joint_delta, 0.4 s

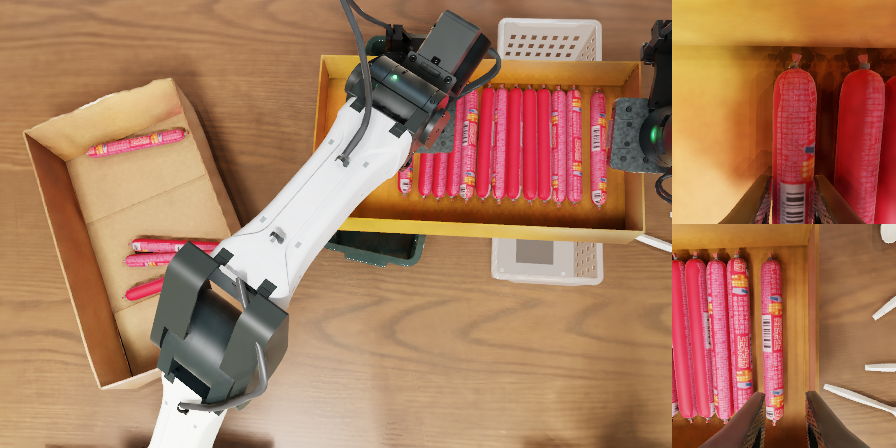R joints 1 98 87 -60 0 3, 386 -255 198, 34 -1 -94, -6 -100 -1, 21. L joints -35 131 116 -59 -10 -30, 438 -17 108, 32 0 -95, -5 -100 -1, 20. Camera 144 -3 875, 21 9 -97, 2 -100 -9

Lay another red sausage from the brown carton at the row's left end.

R500500500500500500499 L489459506458497489499
